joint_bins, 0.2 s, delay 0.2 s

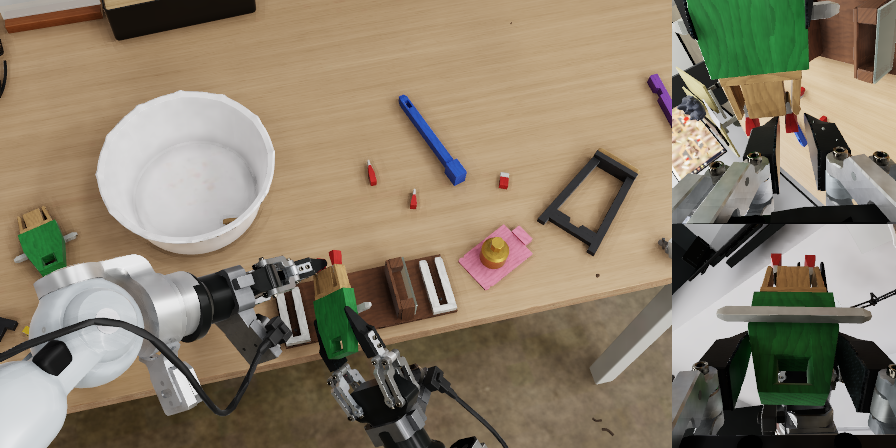R joints -67 72 -10 104 132 4 -33, 485 4 148, 85 31 42, 15 64 -76, 52. L joints -41 -41 87 -96 27 -26 4, 556 11 147, 30 -77 -56, 17 62 -76, 19. Camera 181 80 1010, 44 -11 -89, -24 -97 0

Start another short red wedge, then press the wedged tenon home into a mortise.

128 128 128 128 128 128 128 29 124 132 128 131 127 120 128 49
